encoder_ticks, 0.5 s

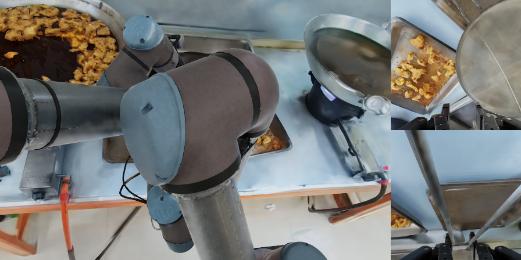R joints 120 -48 146 -239 -115 23, 408 -43 121, 83 -1 -56, 4 100 5, 26. L joints 43 -67 106 -164 -93 -2, 562 -134 249, 34 -46 -82, 74 67 -7, 38. Camera -9 6 829, 55 -21 -81, -12 -98 17
3417,1502,3704,-671,742,2306,26,2533,1287,3256,187,984,2030,38

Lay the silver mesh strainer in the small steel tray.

3433,1514,3704,-681,734,2317,0,2533,1317,3231,178,967,2047,38
